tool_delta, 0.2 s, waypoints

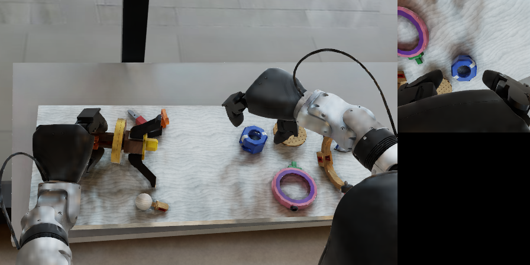R 194 676 554, 1 100 0, -92 1 40, 59, tips -24 63 126, -23 131 118, -53 60 56. L -72 688 516, 32 61 72, 7 -78 63, 23, tips 2 67 127, 2 98 131, 42 40 58. Camera 780, 11 78 62, 99 -14 0

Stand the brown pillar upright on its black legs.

R500500500500500500506t500500500i500499500m500500500 L499501500500500500477
